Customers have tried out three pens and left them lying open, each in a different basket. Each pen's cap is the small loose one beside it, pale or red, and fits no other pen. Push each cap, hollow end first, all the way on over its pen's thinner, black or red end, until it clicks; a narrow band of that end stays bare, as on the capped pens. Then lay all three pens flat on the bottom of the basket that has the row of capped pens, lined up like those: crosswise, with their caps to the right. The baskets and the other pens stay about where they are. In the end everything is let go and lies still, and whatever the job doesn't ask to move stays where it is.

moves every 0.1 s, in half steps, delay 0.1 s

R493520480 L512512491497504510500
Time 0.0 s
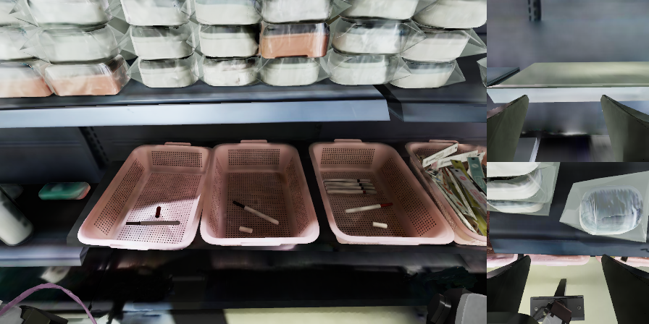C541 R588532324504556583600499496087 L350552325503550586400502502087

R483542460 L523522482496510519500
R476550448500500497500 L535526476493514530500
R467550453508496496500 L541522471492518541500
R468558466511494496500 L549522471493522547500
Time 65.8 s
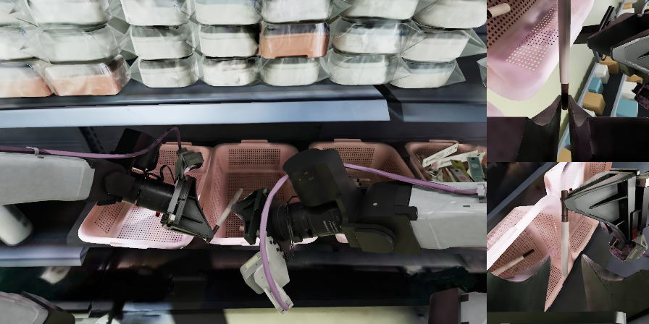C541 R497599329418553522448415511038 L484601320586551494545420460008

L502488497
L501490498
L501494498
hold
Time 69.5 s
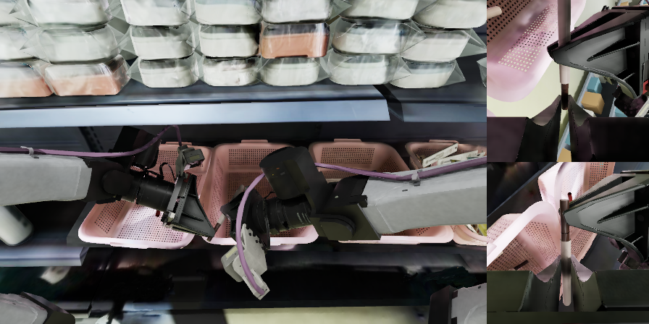C541 R490604335418554520447416511011 L484599319587550494543420459010

L500502500500500500515
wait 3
R502500501 L494498501
R504500501 L488496499
R513506500 L478492499
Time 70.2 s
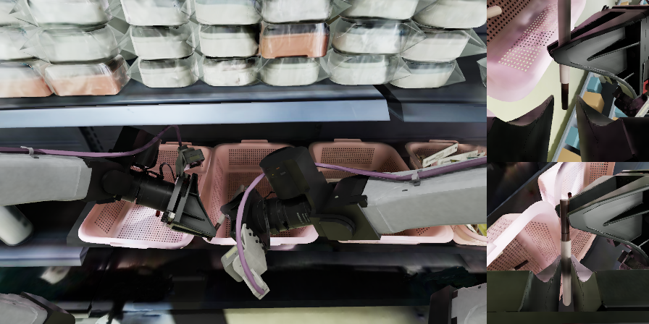C541 R490604335418554520448416511011 L484600319586550493544420460026

R520508500 L472484501
R520510497 L453478513514486495500
R519512491 L439474522524474491500
R514512488 L430488531526466495500
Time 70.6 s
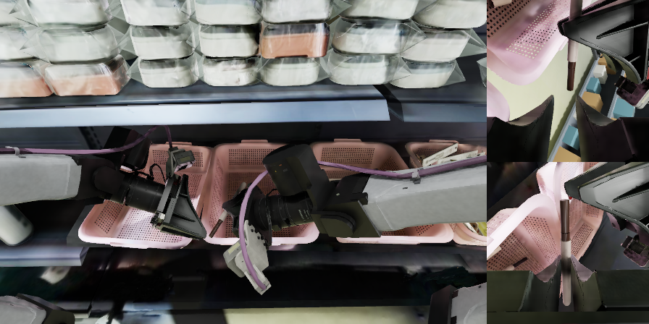C541 R491603336418553521448415511011 L477598320586551503547421460026

R514510488 L430510538519462501500
R514510488 L441528553514466515500
R514510488 L446540562511466526500
R510508493 L462536551508476523500
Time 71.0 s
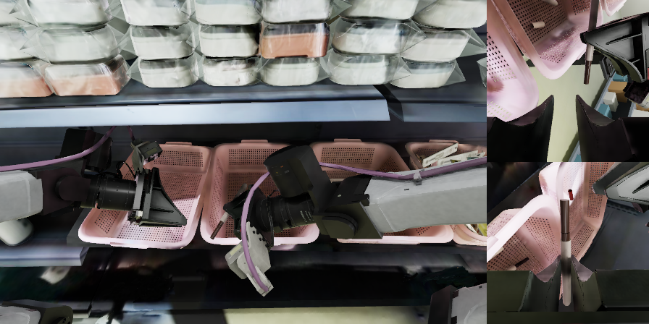C541 R492604335418553520448415511011 L468599327582552524557427462026

R505504496 L458542554507474528500
R504502498 L456546557508472533500
L450548560511466538500
L446550560514462542500
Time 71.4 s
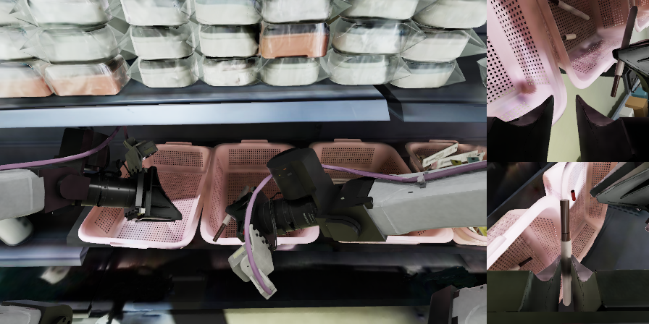C541 R493605335418554520448416511011 L463605334570561536571438467026

L446550557511462543500
L448554551507460545500
L449554549504460545500
L448554551504460545500
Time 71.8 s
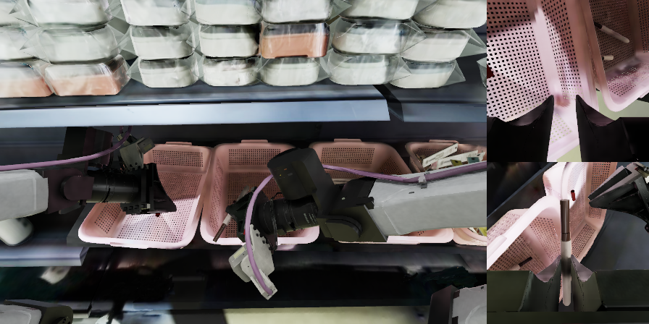C541 R493605335418554520448416511011 L458610343549570552587457475026

L444548548506458546500
L443542547508458546500
L441538546511458543500
L440538540509460539500
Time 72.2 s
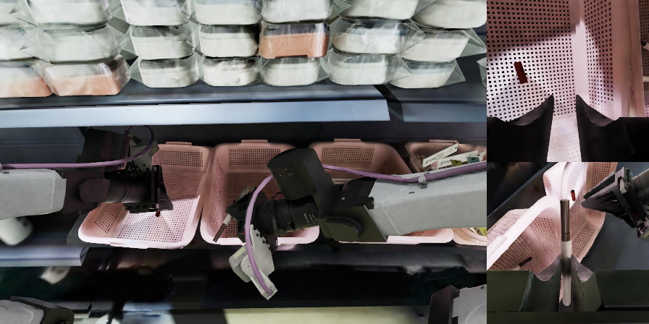C541 R493605335418554520448416511011 L453616350525575561597478488026

L447536528506464532500
L456536520503470527500
L463534513501476523500
L468536506500480520500
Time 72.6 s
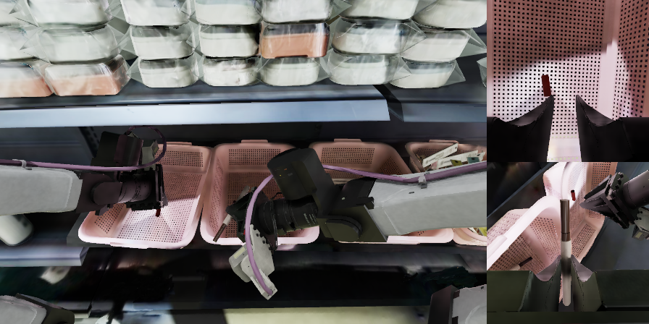C541 R493605335418554520448416511011 L449620355507575566600492500026

L474530505500482517500
L475530504498484516500
L476530502499484514500
L476526505499484514500
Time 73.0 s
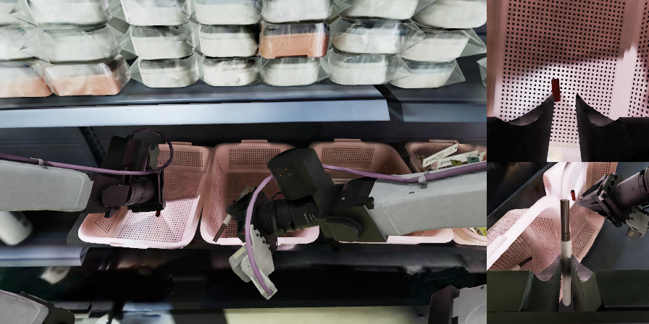C541 R493605335418554520448416511011 L447623357498574567600498505026

L480524500499486512500
L483520500498490509500
L488514499500492507500
L490514497498494506500
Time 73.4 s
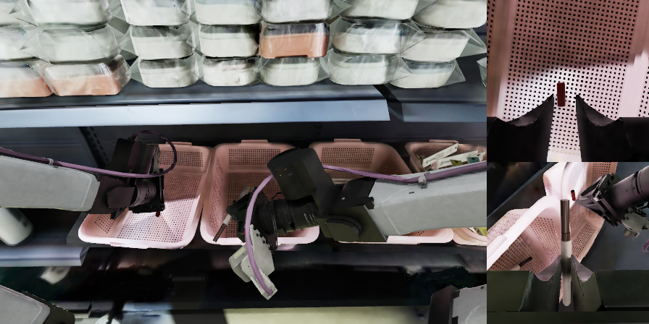C541 R493605335418554520448416511011 L445625358493573568600502508026

L491514496498494503500
L491512496498494503500
L491512496498494503500
L491510496
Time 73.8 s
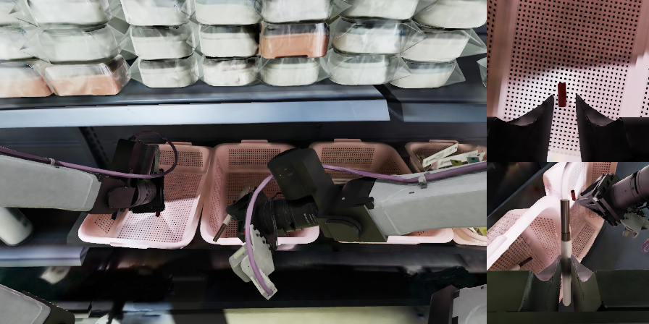C541 R493605335418554520448416511011 L445625358492573567600503509026

L495508496
L497506498
L500504497
hold
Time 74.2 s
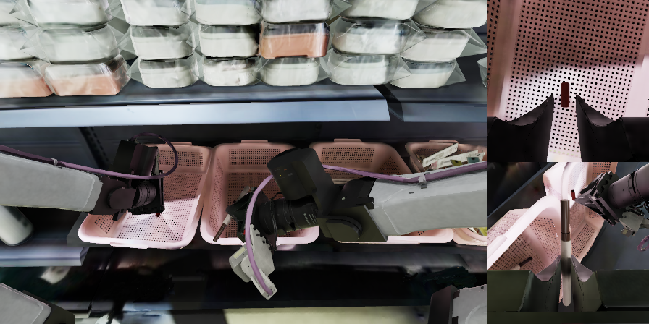C541 R493605335418554520448416511011 L444626357490574567599504511026

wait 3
R495494496490510507490 L500514503500508500500
R493488492478522513490 L502530507500512500500
R491482488469530519490 L500538503497512500500
R491480486465534521490 L501538496494510501500
